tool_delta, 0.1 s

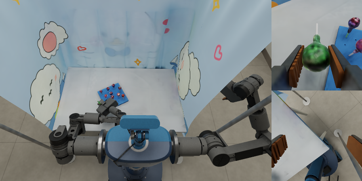R 520 847 475, -1 95 30, 71 22 -67, 68. L -249 1123 540, -61 57 55, 67 1 74, 26. Camera 1229, 2 86 50, 100 -2 0

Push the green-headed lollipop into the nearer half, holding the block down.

R500500500 L495508498501487497484
